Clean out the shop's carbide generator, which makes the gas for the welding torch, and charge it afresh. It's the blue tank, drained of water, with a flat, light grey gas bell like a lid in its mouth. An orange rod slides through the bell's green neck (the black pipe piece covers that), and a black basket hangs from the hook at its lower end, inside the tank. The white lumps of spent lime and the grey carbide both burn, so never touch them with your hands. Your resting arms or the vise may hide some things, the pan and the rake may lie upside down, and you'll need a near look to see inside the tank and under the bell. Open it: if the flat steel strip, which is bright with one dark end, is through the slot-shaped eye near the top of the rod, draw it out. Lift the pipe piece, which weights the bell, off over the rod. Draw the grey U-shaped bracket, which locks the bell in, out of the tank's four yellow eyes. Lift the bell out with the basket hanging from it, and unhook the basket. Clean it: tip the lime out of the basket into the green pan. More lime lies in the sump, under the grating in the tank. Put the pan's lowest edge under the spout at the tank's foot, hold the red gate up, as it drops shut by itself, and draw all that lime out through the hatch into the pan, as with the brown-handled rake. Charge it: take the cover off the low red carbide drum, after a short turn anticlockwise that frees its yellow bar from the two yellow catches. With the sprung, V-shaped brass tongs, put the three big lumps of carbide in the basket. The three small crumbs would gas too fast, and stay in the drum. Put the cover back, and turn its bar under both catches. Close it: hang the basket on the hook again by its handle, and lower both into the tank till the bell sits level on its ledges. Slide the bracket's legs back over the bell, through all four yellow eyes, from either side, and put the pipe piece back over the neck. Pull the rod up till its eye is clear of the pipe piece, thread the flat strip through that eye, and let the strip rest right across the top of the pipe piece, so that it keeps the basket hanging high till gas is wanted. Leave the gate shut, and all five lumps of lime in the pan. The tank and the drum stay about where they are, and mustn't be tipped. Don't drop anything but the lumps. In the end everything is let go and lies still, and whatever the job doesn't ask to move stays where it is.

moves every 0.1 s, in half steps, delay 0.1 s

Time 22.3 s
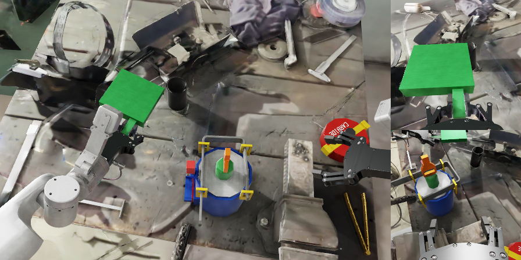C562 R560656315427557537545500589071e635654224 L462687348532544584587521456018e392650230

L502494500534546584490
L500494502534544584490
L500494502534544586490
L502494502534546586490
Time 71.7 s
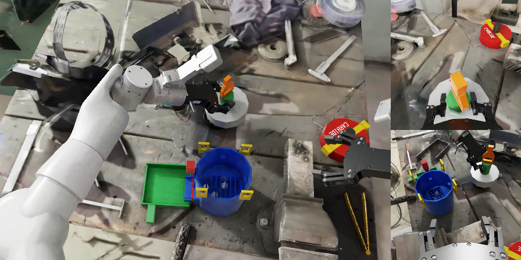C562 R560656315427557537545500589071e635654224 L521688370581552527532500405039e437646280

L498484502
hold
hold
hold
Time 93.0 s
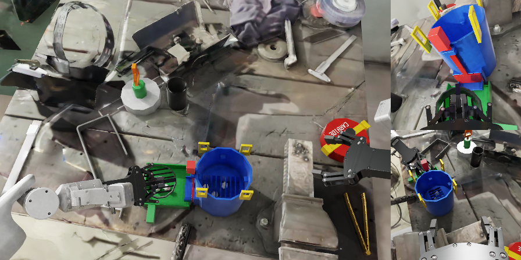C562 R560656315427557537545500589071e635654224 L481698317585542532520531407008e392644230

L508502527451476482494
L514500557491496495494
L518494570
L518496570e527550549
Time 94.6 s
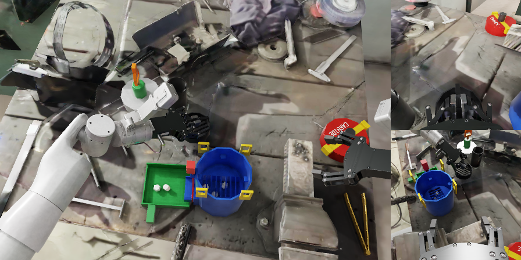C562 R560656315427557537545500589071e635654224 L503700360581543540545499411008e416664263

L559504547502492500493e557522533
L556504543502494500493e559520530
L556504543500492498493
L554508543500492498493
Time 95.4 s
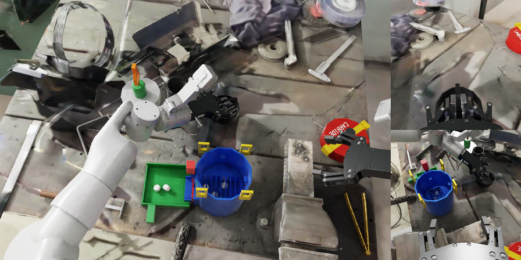C562 R560656315427557537545500589071e635654224 L522703376577542548553499416008e436668273

L507528505
L508522503
L506520501
L506514499
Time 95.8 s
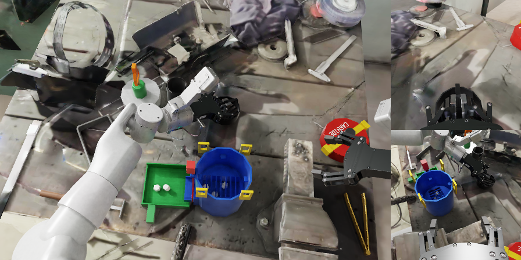C562 R560656315427557537545500589071e635654224 L523707377576543549554499416008e439669274

L504514499
L504516499
L504516497
L504516497
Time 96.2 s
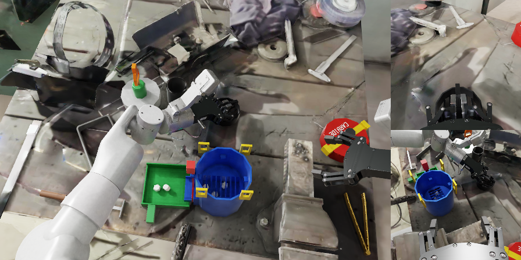C562 R560656315427557537545500589071e635654224 L523710377576542549554499416008e440669274

L502510498502500500523
L502504498502500500523
L502504498500500502519
L498504500500500502505
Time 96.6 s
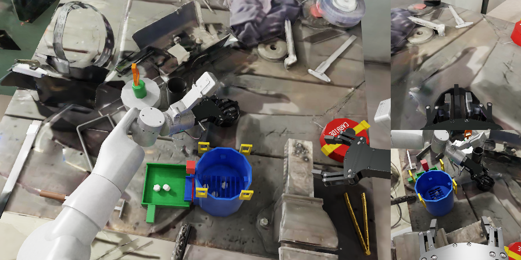C562 R560656315427557537545500589071e635654224 L524711377576542549554500416027e440670274

hold
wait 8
L484478488
L469456478
L458444475498500500500
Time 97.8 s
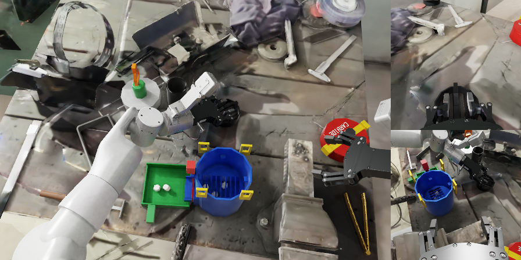C562 R560656315427557537545500589071e635653224 L522709375576543549554500416029e437669273

L474464483
Re507484493 L467476478499502504500
Re507482491 L455476464495504509500
R506498501 L442472461495504511500
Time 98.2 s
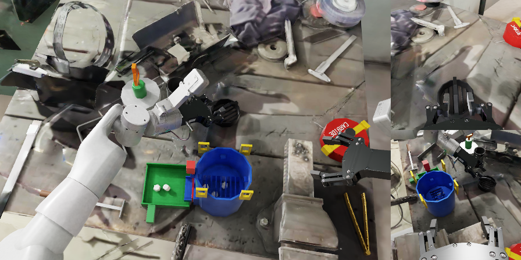C562 R560656315427557536545501589071e635652224 L514702370575546547553500415029e428667270

R502498502 L465478477499504506500
L464482475497504506500
L455482464493506509500
L440476462495504511500
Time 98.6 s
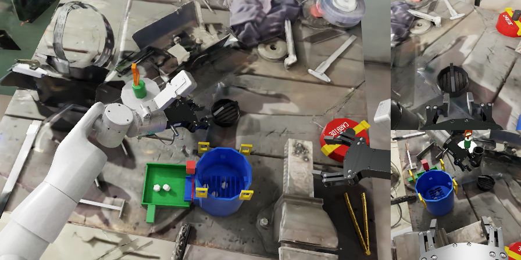C562 R560656315427557537545500589071e636651223 L505699363574552543550500413029e419663266

Re505486493 L460484475497502506500
Re505484493 L460490475495504509507
R506498501 L451490466493508511507
R502496500 L435486466496508513505
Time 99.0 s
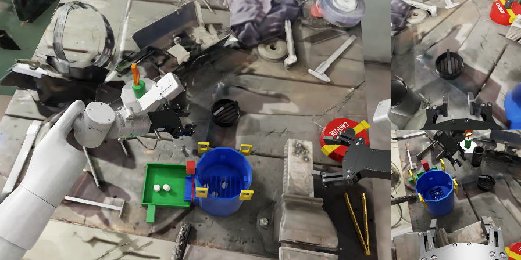C562 R560656315427557537545500589071e636650223 L496696357572558538547500412033e413658262

L459490479497504508500
L459494479495504511500
L447496469494508515500
L433492467494506515500e477482477
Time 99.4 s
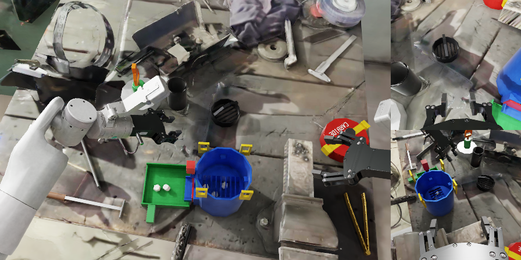C562 R560656315427557537545500589071e636649223 L486695351568565532543500409036e408654258

L459494479497504508500e486494486
L459496479495504509500
L445498469494508513500
Re503488496 L433492469494508517500
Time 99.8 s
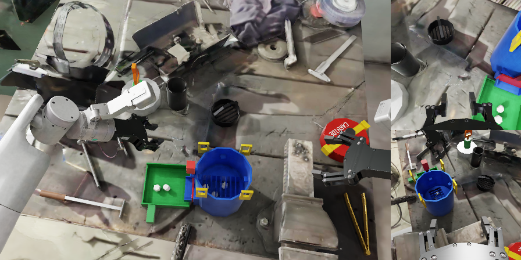C562 R560656315427557537545500589071e637649223 L475694345564572526538500408036e405651255

Re503488496 L459494479497504510500
L487494496528536514500
L500500498556572523500
L500500498564584526500
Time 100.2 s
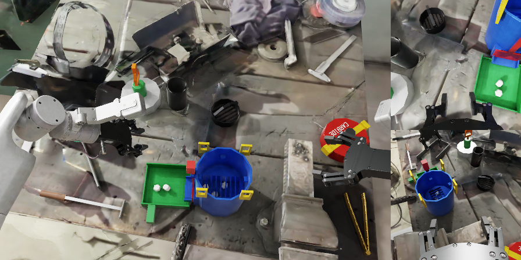C562 R560656315427557537545500589071e637648222 L468693342560577523517516403036e402648253

L498500500566584523500
L500498500564584524500
L502498500564582526500
L504498501566582523500
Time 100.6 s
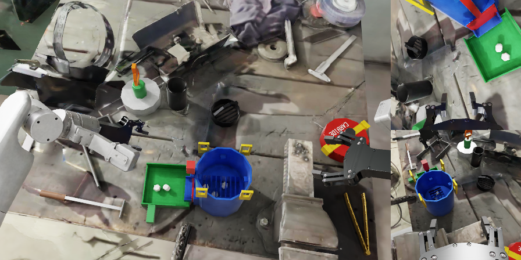C562 R560656315427557537545500589071e637648222 L468694342560577523454556432036e403647253

L504498499564584524500
L504498499564584524500
L506498499564584524500
L507500495564588524500
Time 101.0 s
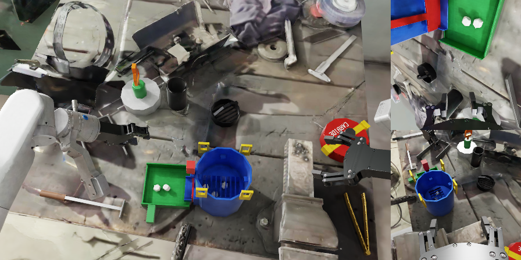C562 R560656315427557537545500589071e637648222 L468693343559577524421561500036e403648254

L503498490573602531500e494458497
L499500480586622537500e491454493
Re503490496 L498504470597642547500e488456489
Re503488496 L498510454607662558500e488456487
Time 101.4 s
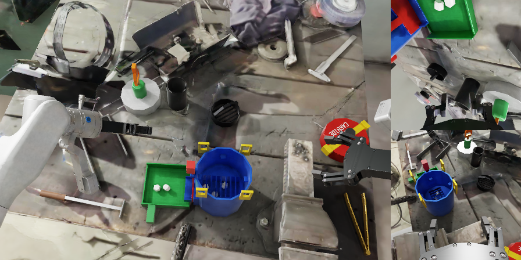C562 R560656315427557537545500589071e637648222 L469691349560573533421547540036e403645255

L495520436612678570500e488460487
L468536410582658570500e485462482
L435552392549628564500e483466476
L412556399517586552500e482470472
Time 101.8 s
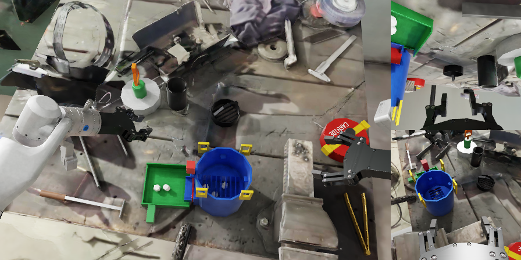C562 R560656315427557537545500589071e637646222 L468691347562572529458499591036e402640253

R476506505497492496500 L413536437498536531500
R453512510497484492500 L433516465496512515500
R437512511497480492500 L439514468496508513500
R437512509497480492500 L437516468496510513500
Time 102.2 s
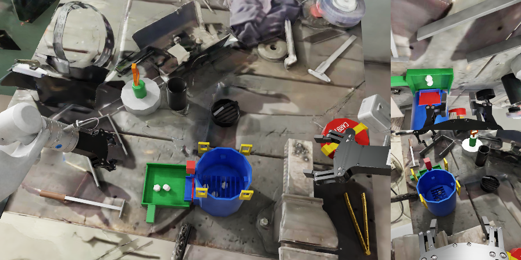C562 R555658316427561531539500592071e635646228 L452698333552585513488492599036e399636248

R435512509497478492500 L439516468496510513500e492480483
R433512509497478492500 L437518468496508513500e492478483
R432512505499482492469 L437512470496510513500
R432514501499484492469 L435514468496510513500
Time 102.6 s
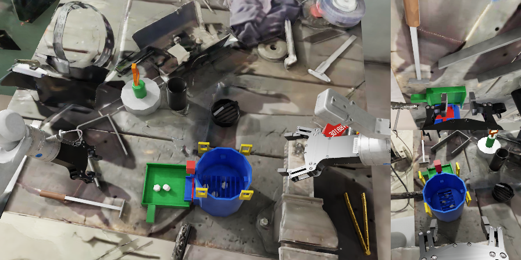C562 R543661318427565520526500596067e628644239 L439702327544590507496494600036e397633245

R434514501499484494479 L437516468496510513500
R433514499499484496495e465480539 L435516470496510513500
R433516495497486496500e466480535 L438514472495510511500
R441514498499488496500 L442514474495508511500
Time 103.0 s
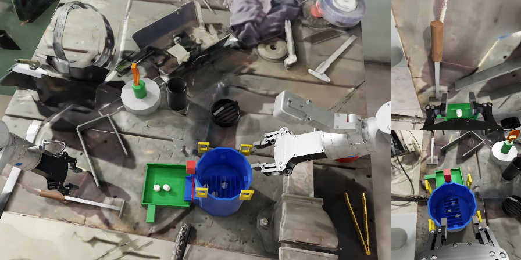C562 R530664318428568512516500599041e621641247 L426706320536593501504498600036e396630242

R459506497500492498500 L464508485497504508500
R467508496500494498500 L471508494501504504500
R469508498500494498500 L471510496500506502500
R469508498500494498500 L471512494500504500500
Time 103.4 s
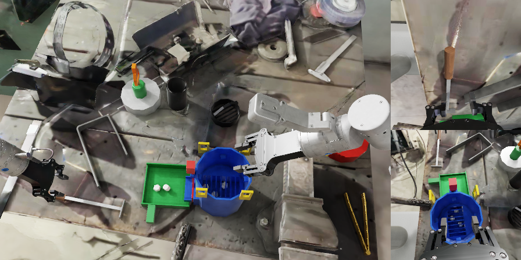C562 R522666318428569507510500599041e616640251 L418709317532595498508499600036e396627241

R473506498500494498500e485484512 L477510495500504500500
R479506497e489480508 L481510494
R486502500 L483510496498502500500
R486502500502498498500 L487508496498504500500
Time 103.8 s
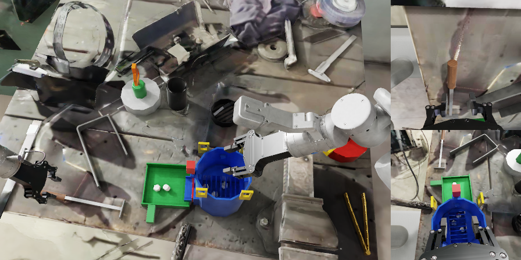C562 R517667318429570505507500600041e613638253 L414710316532595498510499599036e396628242

R486504498 L489508495
R486504498500496498500 L489506495
R488504500 L489506495498502502500
R490502499 L494504497
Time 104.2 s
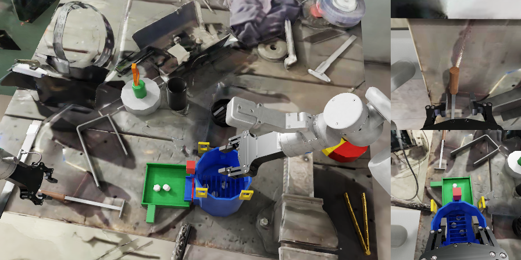C562 R515668318429571504506500600041e612637254 L411712316531595497512500599036e396628242

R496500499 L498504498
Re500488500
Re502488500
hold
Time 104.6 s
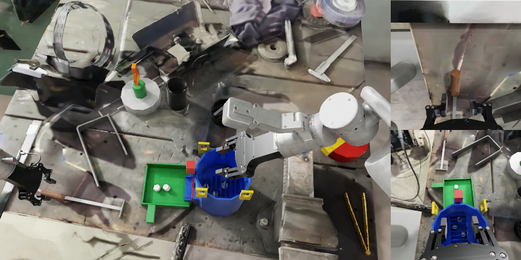C562 R514668317429571503505500600041e611637255 L410712316530595496512500599036e396628242

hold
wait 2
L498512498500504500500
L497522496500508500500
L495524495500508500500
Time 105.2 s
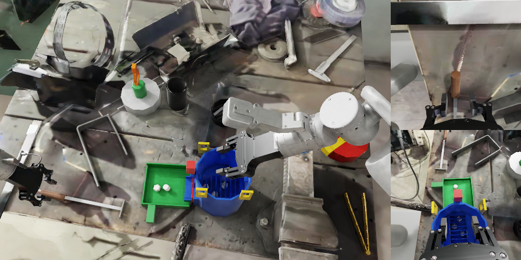C562 R514668317430571504505500600041e611636255 L410714315530595495515500599036e397628243

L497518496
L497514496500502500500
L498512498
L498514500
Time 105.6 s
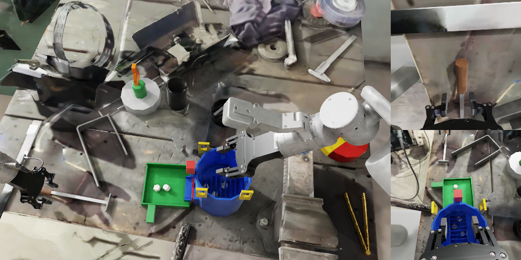C562 R514668317430571504505500600041e611636255 L410717315530595495518500598036e397628244

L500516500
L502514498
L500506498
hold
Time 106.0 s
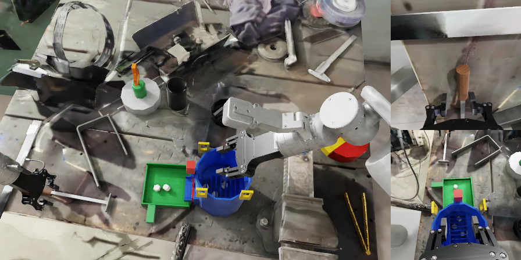C562 R514668317430571504505500600041e611636255 L409720315530595495518500598036e397629245

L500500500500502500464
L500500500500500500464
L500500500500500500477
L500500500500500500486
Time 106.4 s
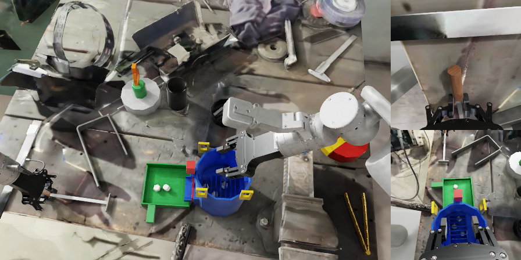C562 R514668317430571504505500600041e611636255 L409720315530595495518500598015e397629245

L502500500500500500486
L502500500500500500486
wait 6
L506470501
L512440502
L544430524503492508490
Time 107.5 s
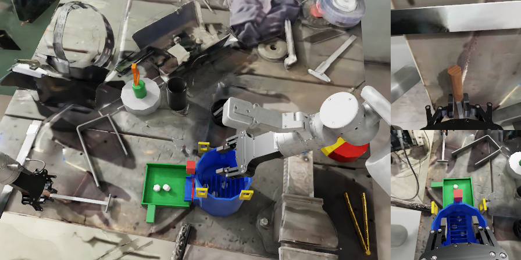C562 R514668317430571504505500600041e611636255 L410716314530595493518501598015e397628244

L572436537504486514490
L581452531504492514490
L575470520503496510490
L570482513501496508490
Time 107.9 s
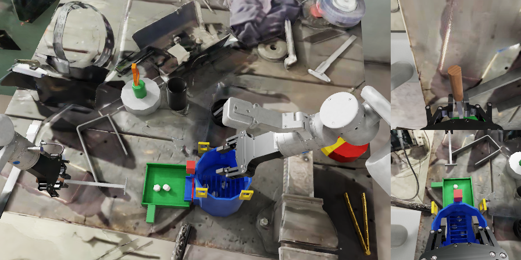C562 R514668317430571504505500600041e611636255 L423706319522597497510501599015e399621245

L543488508
L543488508503498504490
L547490508503496506490
L553488507501500506490
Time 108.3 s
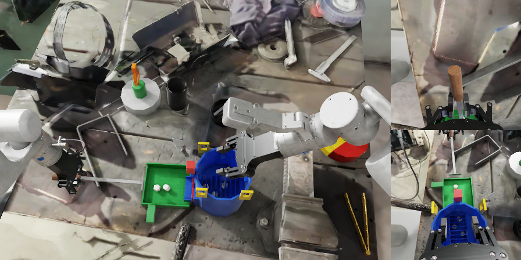C562 R514668317430571504505500600041e611636255 L434704321518598498507501600015e402618248

L541490507
L533494506501498504490
L516498502
L516502500
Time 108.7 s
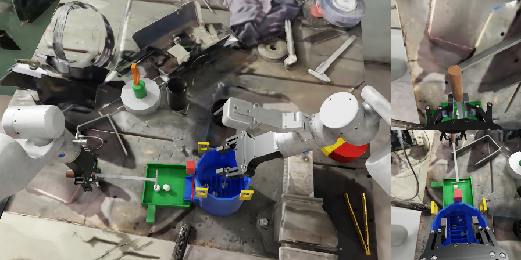C562 R514668317430571504505500600041e611636255 L441702322515599499506501600015e405616251

L516504502
L518504502
L514504502500500502490
L514504500
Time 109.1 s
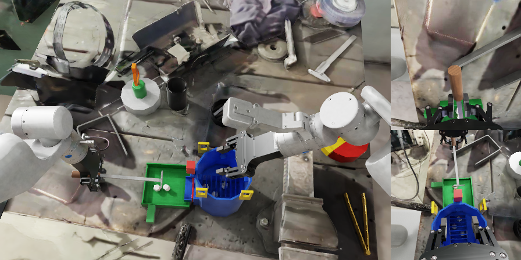C562 R514668317430571504505500600041e611636255 L444703322515599499506500600015e406615253

L516504500500500502490
L514504500
L508502501
hold
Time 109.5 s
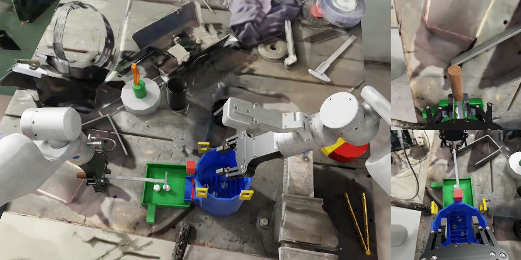C562 R514668317430571504505500600041e611636255 L447704322513599499506500600015e407615254

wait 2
R472514502
R448528505
R439534500
R457526498
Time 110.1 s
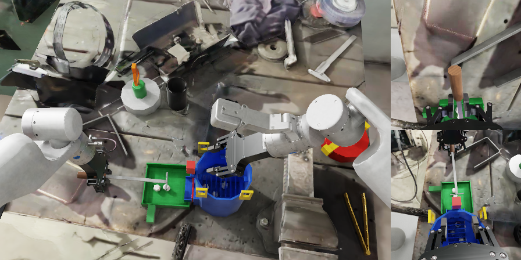C562 R508671319430571505506499600041e608637257 L447704322513599499506501600015e407615254

R467524498
R472524500
R475524497
R480520499
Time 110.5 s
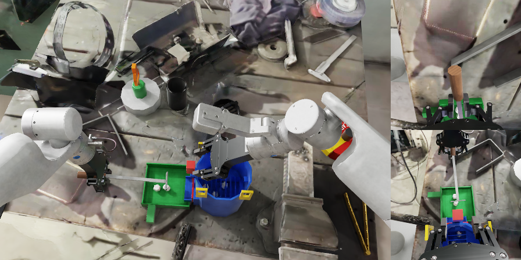C562 R502675319430571504505499600041e604640259 L447704322513599499506500600015e407615254

R486518500
R488516498
R490516497
R490514499
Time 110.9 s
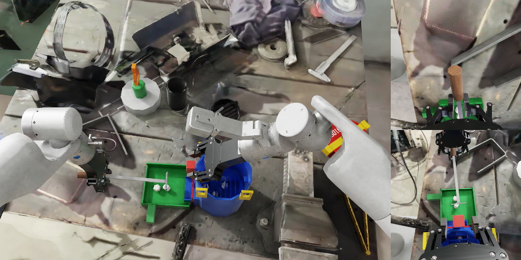C562 R499678319430571504506500600041e602641260 L447704322513599499506500600015e407615254

R490514499
R490514499
R494510497
R498504498
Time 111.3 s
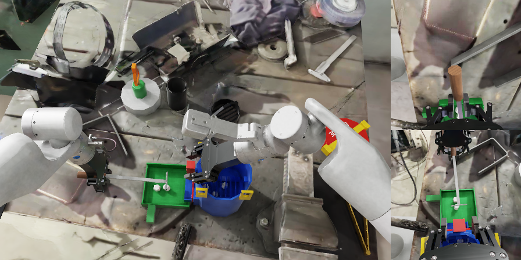C562 R497680319430571504505500600041e601642261 L447704322513599499506500600015e407615254

R500502498500500500460
R500502498500498500460
R500502498500498500472
R500502500500500500483
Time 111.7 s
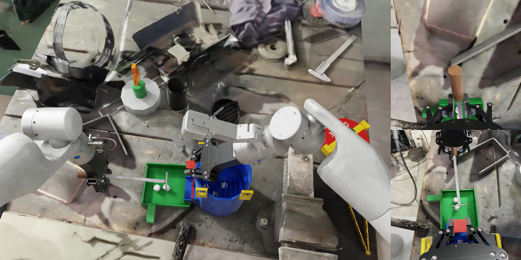C562 R497680319429571504505500600018e601642261 L447704322513599499506500600015e407615254

R500502500500500500483
R500502500500500500483
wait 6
R500482500
R500462500
R500448500
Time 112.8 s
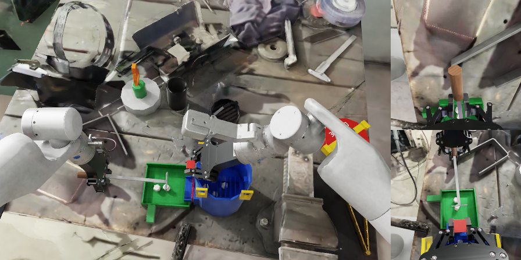C562 R497679319429571504505500600018e601642261 L447704322513599499506500600015e407615254

R500446500
R500466500
R500486500
R500496500
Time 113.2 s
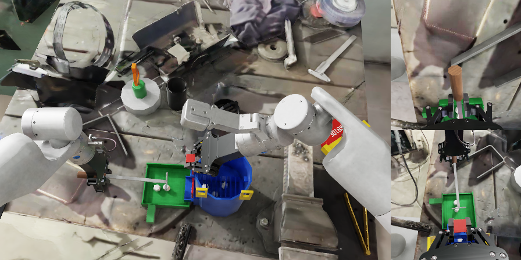C562 R497672319429571504505500600018e600638261 L447704322513599499506500600015e407615254

R500496500
hold
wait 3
L473504494499504494490
L444508485498508488490
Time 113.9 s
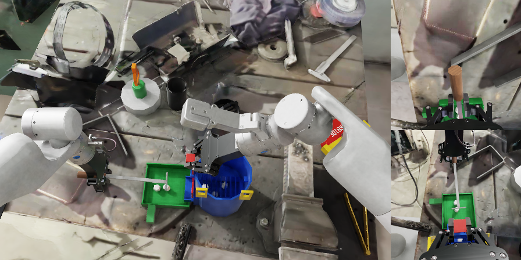C562 R497671319429571504505500600018e600638261 L447704321514599499507500600015e406616253

L437510484498506488490
L439510484500506488490
L437514480498508488490
L441514482499504490490
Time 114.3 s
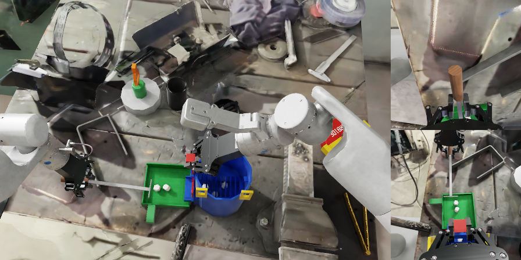C562 R497671319429571504505500600018e600638261 L435706318523597497514500599015e401620247

L448524477499504490490
L447532469499506490490
L454530472497504492490
L474534485
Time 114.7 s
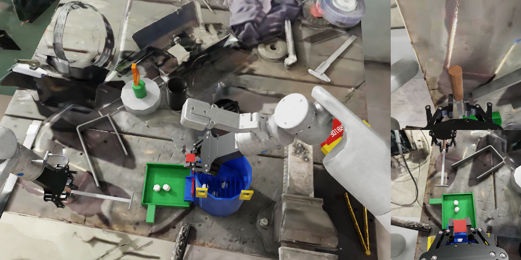C562 R497671319429571504505500600018e600638261 L425711313529595495518500598015e397624242

L489544493
L495542493
L497530494
L500516498500500500522
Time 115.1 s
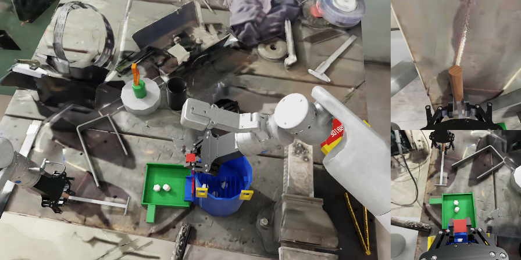C562 R497671319429571504505500600018e600638261 L422718312530595494518500598015e397626243

L500506498500500500522
L500502498500500500518
L499502496500500500505
hold
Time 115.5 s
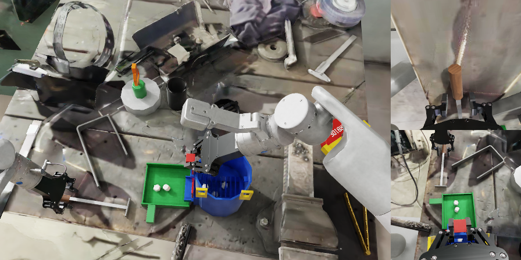C562 R497671319429571504505500600018e600638261 L422719312531595495518500598035e397626243

hold
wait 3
L482494502
L468490504
L465490507
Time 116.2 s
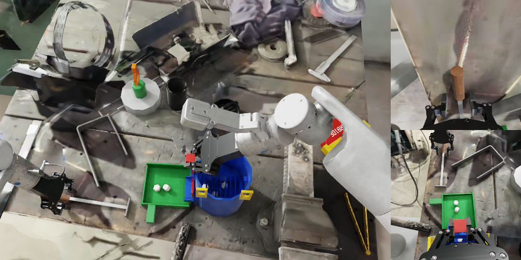C562 R497671319429571504505500600018e600638261 L420719312530595494519500598036e397626243

L480494505
L484496504
L484494502
L484494502
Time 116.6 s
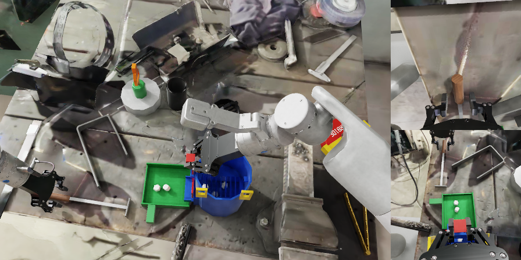C562 R497671319429571504505500600018e600638261 L415718313530595495518500598036e397626243

L486496502
L486496502
L486496502
L488496504
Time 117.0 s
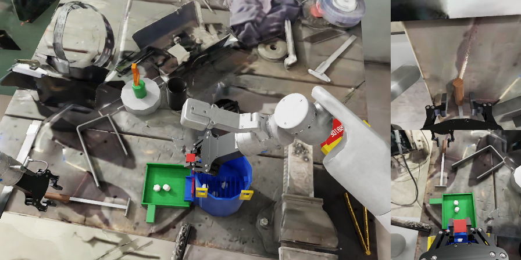C562 R497671319429571504505500600018e600638261 L412717313530595495518500598036e397626243

L494498503
Le498510500
Le498510498
hold
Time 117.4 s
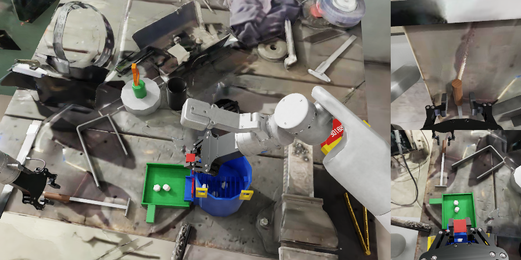C562 R497671319429571504505500600018e600638261 L412716314530595495518499598036e397627243

hold
hold
L498506498498498500500
L500512500500496500500
L502514502500496500500
